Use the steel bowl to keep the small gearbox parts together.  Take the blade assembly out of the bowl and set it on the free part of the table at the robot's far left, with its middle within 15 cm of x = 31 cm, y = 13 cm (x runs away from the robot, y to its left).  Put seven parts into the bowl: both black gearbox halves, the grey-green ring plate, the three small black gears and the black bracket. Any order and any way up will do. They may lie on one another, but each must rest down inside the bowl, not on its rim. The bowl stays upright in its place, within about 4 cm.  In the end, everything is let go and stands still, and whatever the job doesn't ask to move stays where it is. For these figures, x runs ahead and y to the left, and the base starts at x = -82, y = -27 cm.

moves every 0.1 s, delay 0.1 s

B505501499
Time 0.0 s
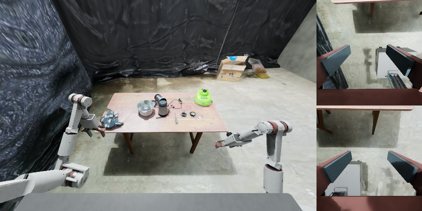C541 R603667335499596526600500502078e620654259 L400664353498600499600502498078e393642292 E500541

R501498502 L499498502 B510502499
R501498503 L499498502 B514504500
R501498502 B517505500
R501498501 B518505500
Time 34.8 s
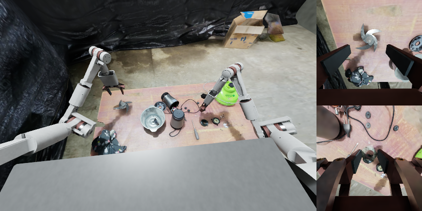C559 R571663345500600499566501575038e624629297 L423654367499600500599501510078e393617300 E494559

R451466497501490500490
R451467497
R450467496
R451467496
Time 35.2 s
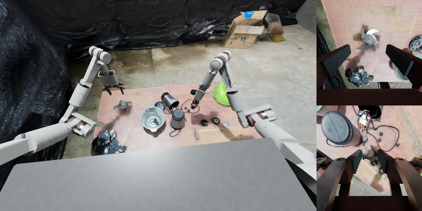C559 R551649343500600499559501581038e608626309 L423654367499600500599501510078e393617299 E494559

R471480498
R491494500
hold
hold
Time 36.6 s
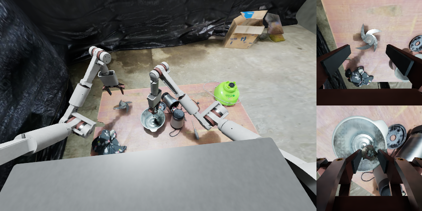C559 R485667337499600499559502581038e557625304 L423654367499600500599501510078e393617299 E494559

R484504492e487498494
R497500498
hold
hold
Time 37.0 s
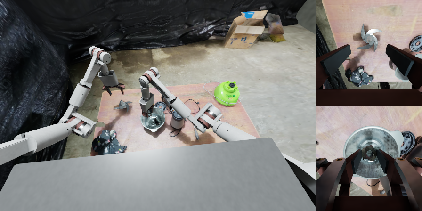C559 R481668335499600499558501582038e552626300 L423654367499600500599501510078e393617299 E494559

hold
R498517501e502505495
R497555502e507514486
R500582500e512520479
R505571496e510517482
R505532495e505508491
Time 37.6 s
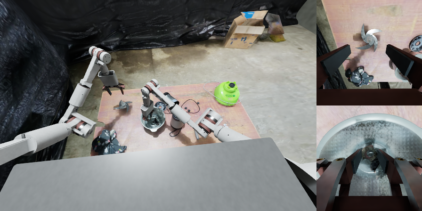C559 R480695335499600499558502581038e554630295 L423654367499600500599501510078e393617299 E494559

R502506498
hold
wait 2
R500500500500500500514
R500500500500500500509
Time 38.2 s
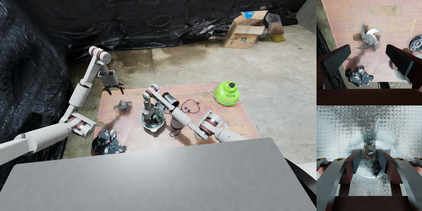C559 R480697335499600499558502581038e555632293 L423654367499600500599501510078e393617299 E494559

R500500500500500500507
hold
hold
hold
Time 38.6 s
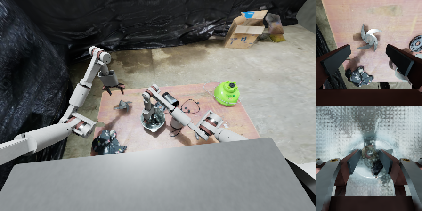C559 R480697335499600499558502581046e555631294 L423654367499600500599501510078e393617299 E494559

R500485500
R500470500
R499462501
R499459501
R499458501e499486520
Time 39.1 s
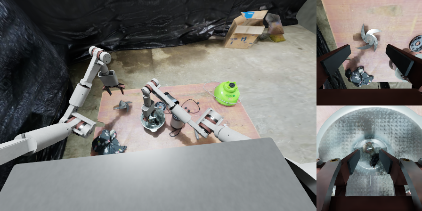C559 R481682335500600498558501581046e554628298 L423654367499600500599501510078e393617299 E494559

R498457502e499484522
R510454507501507500500
R521450510501515500500
R513472507501510500500
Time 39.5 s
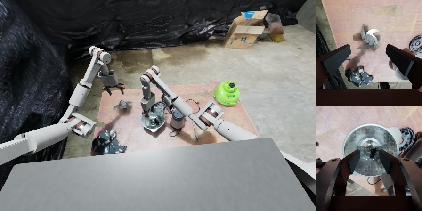C559 R485662336500600498567501574046e553623304 L423654367499600500599501510078e393617299 E494559

R502493504
hold
hold
hold
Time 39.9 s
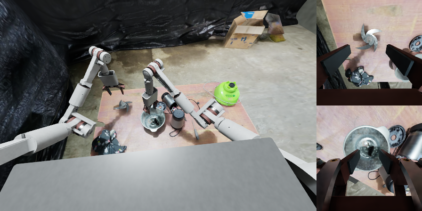C559 R486659337499600499569501573046e554623305 L423654367499600500599501510078e393617299 E494559

hold
R503500504500502501500e502501500
R512502517500508502500e507504499
R526506534500517504500e513508497
R542509547499524505500e519511495
R561515554499530504500e523513494
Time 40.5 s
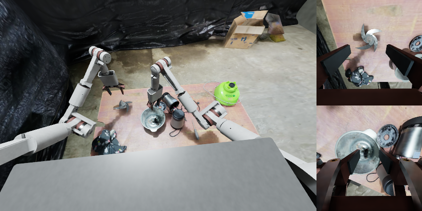C559 R496661351494600500583504555046e559625304 L423654367499600500599501510078e393617299 E494559

R580521557499535504500e527514493
R599527553498537502500e531515491
R613531542497537500500e532514491
R618533529497536498500e532513490
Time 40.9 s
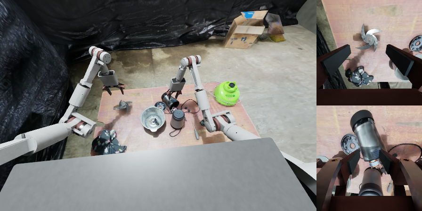C559 R536672375493600502600507505046e571631301 L423654367499600500599501510078e393617300 E494559

R615533515497533497500e530511489
R600528503498527496500e526509490
R579521496498520497500e521507492
R547512496498512498500e512503496
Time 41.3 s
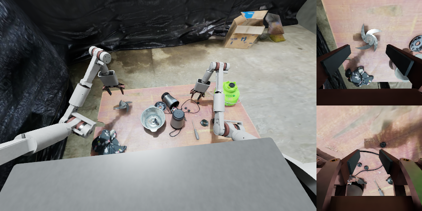C559 R579684378499600500593501464046e581635298 L423654367499600500599501510078e393617300 E494559

R518505498499505499500e504501499
R503501499
hold
hold
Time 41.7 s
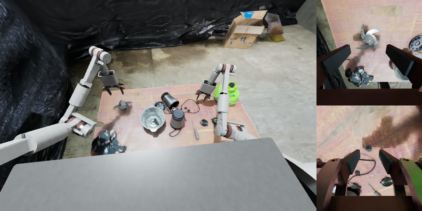C559 R583685378500600500591500460046e583636297 L423654367499600500599501510078e393617300 E494559

hold
R499513501e500502497
R499536501e500505491
R499540499e500506489
R499522497e500503494
R500505499
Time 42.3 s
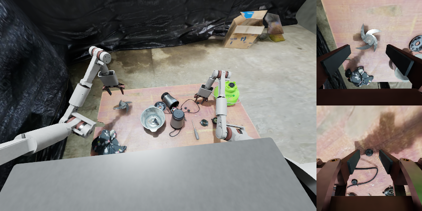C559 R583698378500600499592500460046e583637294 L423654367499600500599501510078e393617300 E494559

hold
hold
hold
R500500500500500500460
R500500500500500500460
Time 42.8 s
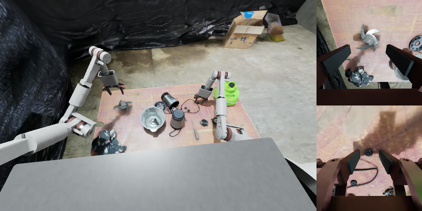C559 R583698378500600499592500460033e583637294 L423654367499600500599501510078e393617300 E494559

R500500500500500500468
R500500500500500500483
R500500500500500500483
R500500500500500500483
R500487500
R500475500
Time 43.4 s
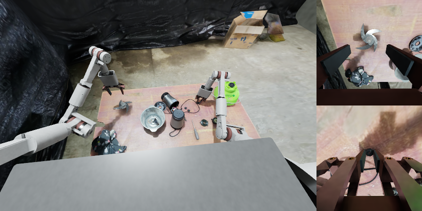C559 R583696377499600499592500460018e583637294 L423654367499600500599501510078e393617300 E494559

R500470502
R500471501
R490462496
R480452490
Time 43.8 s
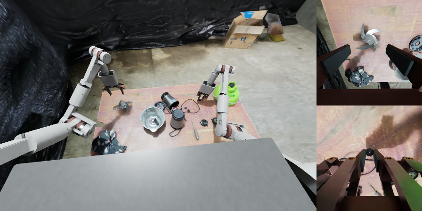C559 R582682376500600499591500459018e582635297 L423654367499600500599501510078e393617299 E494559

R486471495
R497494501
hold
hold
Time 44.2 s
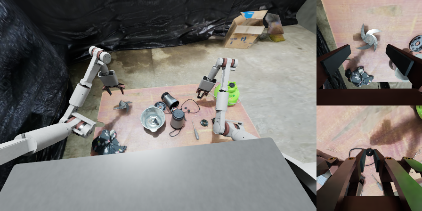C559 R577674376499600500592501460018e579634299 L423654367499600500599501510078e393617300 E494559

hold
R494500499e498500500
R477500496e492500498
R456499492499499501490e484501496
R436498485e477500495
R423495479e472500492
